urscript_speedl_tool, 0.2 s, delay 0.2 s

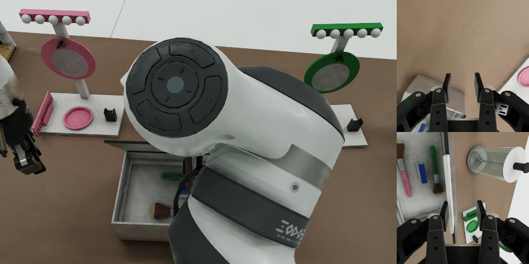R 3 455 333, 4 86 51, 5 -51 86, 40. L -300 552 336, 0 100 1, -45 -1 89, 37. Camera 733, 1 81 59, 100 -1 0

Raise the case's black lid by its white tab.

speedl(in_tool([0.001, 0.134, 0.024, 0.52, -0.01, 0.00]), a=5) # right
rq_move(139) # right
speedl(in_tool([0.000, 0.000, 0.000, 0.00, 0.00, 0.00]), a=5) # left
rq_move(149) # left
